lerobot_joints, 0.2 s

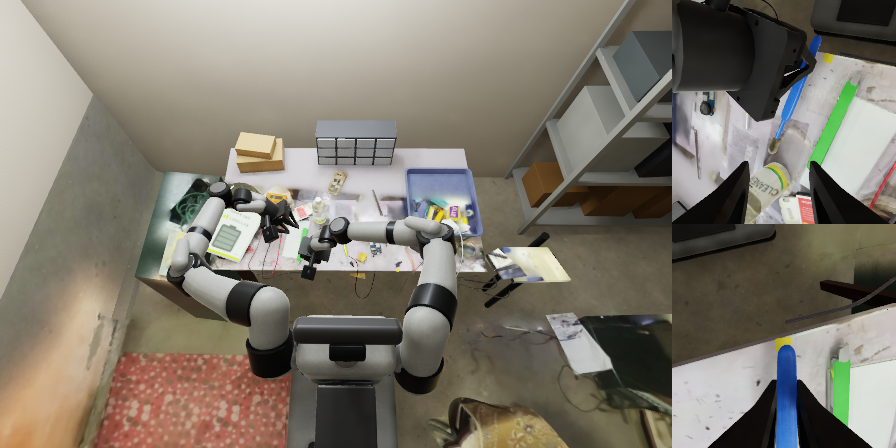R joints -66 13 -90 -88 -22 -7 -54, 345 109 48, -6 19 -98, 22 96 17, 11. L joints -46 52 -44 -75 -16 -78 -57, 411 170 161, -17 -59 -79, -21 81 -55, 37. Camera -122 11 1205, 46 1 -89, 1 -100 -1
{"right_j1.pos": -65.9, "right_j2.pos": 12.8, "right_j3.pos": -90.0, "right_j4.pos": -87.6, "right_j5.pos": -22.0, "right_j6.pos": -6.6, "right_j7.pos": -54.0, "right_grip.pos": 13, "left_j1.pos": -46.5, "left_j2.pos": 51.5, "left_j3.pos": -44.1, "left_j4.pos": -75.1, "left_j5.pos": -15.7, "left_j6.pos": -78.1, "left_j7.pos": -56.9, "left_grip.pos": 41}

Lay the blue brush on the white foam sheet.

{"right_j1.pos": -65.9, "right_j2.pos": 23.4, "right_j3.pos": -88.1, "right_j4.pos": -91.7, "right_j5.pos": -19.8, "right_j6.pos": -12.7, "right_j7.pos": -45.4, "right_grip.pos": 0, "left_j1.pos": -45.8, "left_j2.pos": 50.5, "left_j3.pos": -45.6, "left_j4.pos": -77.1, "left_j5.pos": -11.6, "left_j6.pos": -74.1, "left_j7.pos": -54.0, "left_grip.pos": 43}
